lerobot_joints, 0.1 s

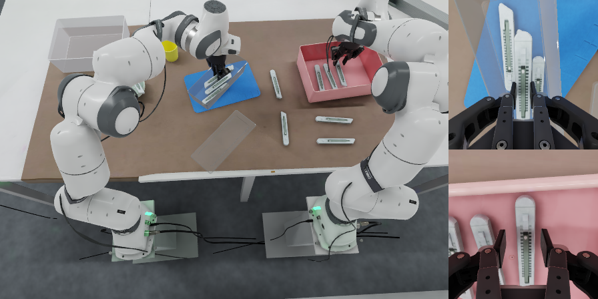R joints -19 25 9 -102 -4 124 -9, 632 -508 39, -3 2 -100, 5 -100 -2, 42. L joints -19 27 -23 -94 12 118 10, 560 39 76, 0 2 -100, -78 -62 -1, 22. Camera -156 20 1026, 37 0 -93, -4 -100 -2
{"right_j1.pos": -19.2, "right_j2.pos": 24.8, "right_j3.pos": 9.3, "right_j4.pos": -102.1, "right_j5.pos": -4.0, "right_j6.pos": 124.2, "right_j7.pos": -9.5, "right_grip.pos": 47, "left_j1.pos": -18.7, "left_j2.pos": 26.9, "left_j3.pos": -22.7, "left_j4.pos": -93.8, "left_j5.pos": 12.5, "left_j6.pos": 118.5, "left_j7.pos": 9.6, "left_grip.pos": 25}

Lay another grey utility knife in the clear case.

{"right_j1.pos": -19.1, "right_j2.pos": 24.7, "right_j3.pos": 8.9, "right_j4.pos": -104.1, "right_j5.pos": -5.5, "right_j6.pos": 127.6, "right_j7.pos": -10.2, "right_grip.pos": 47, "left_j1.pos": -18.8, "left_j2.pos": 28.6, "left_j3.pos": -22.4, "left_j4.pos": -94.5, "left_j5.pos": 12.6, "left_j6.pos": 120.9, "left_j7.pos": 8.7, "left_grip.pos": 1}
